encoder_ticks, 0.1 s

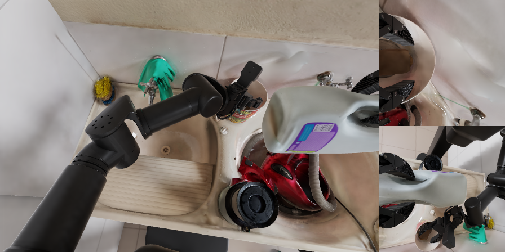R joints -154 -64 129 -93 -50 28 100, 392 -298 458, -14 48 -86, 99 7 -12, 54. L joints -73 2 -76 -62 82 36 24, 631 -178 142, 61 -49 -62, -60 -80 5, 78. Camera 174 13 757, 41 6 -91, 14 -99 0
294,1317,3513,985,1481,2367,3185,54,1214,2075,1180,1347,2980,2455,2322,78

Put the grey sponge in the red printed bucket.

277,1322,3533,987,1477,2361,3182,15,1211,2146,1223,1213,3048,2500,2412,78
